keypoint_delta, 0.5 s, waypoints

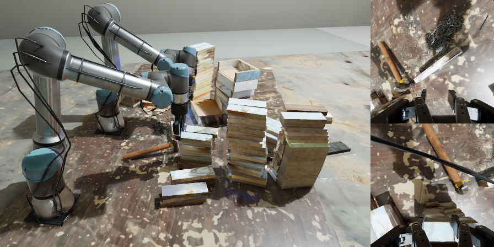R -24 657 1014, 0 100 0, 23 0 97, 52. L -12 666 1306, -12 88 -46, 45 46 77, 44. Camera 819, 0 51 86, 100 0 0

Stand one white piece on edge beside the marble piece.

R500477498509500544490499465 L511486531498491468543466458
